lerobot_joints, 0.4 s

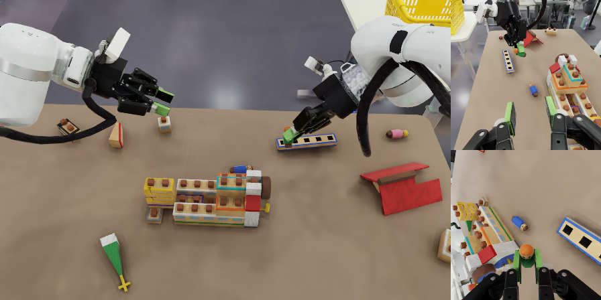R joints -14 28 23 -100 40 114 -47, 601 -165 104, -19 71 -68, 49 -53 -69, 22. L joints 1 19 -7 -105 -69 105 114, 603 127 196, -7 -91 -40, -99 1 16, 45. Camera 12 -32 778, 62 3 -78, 4 -100 0
{"right_j1.pos": -13.5, "right_j2.pos": 27.9, "right_j3.pos": 23.2, "right_j4.pos": -99.9, "right_j5.pos": 40.0, "right_j6.pos": 113.7, "right_j7.pos": -46.8, "right_grip.pos": 25, "left_j1.pos": 1.3, "left_j2.pos": 19.4, "left_j3.pos": -7.2, "left_j4.pos": -104.6, "left_j5.pos": -68.8, "left_j6.pos": 105.1, "left_j7.pos": 113.5, "left_grip.pos": 51}

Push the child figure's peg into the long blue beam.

{"right_j1.pos": -16.4, "right_j2.pos": 30.8, "right_j3.pos": 25.8, "right_j4.pos": -97.9, "right_j5.pos": 41.4, "right_j6.pos": 113.5, "right_j7.pos": -65.2, "right_grip.pos": 0, "left_j1.pos": 1.3, "left_j2.pos": 19.4, "left_j3.pos": -7.2, "left_j4.pos": -104.6, "left_j5.pos": -68.8, "left_j6.pos": 105.1, "left_j7.pos": 113.5, "left_grip.pos": 50}
